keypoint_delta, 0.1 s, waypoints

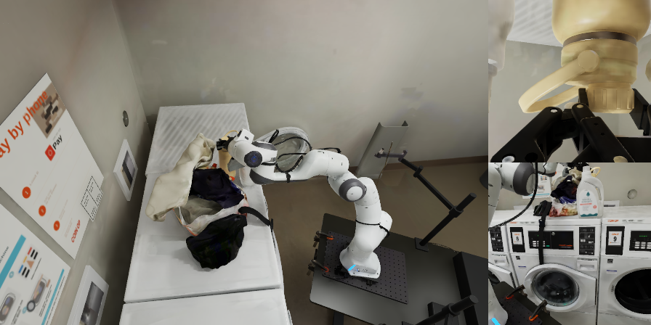R -96 861 987, -39 43 81, -90 0 -43, 42. Camera 1170, 0 72 69, 100 0 0

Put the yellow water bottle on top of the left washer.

R515439509433502468507502496
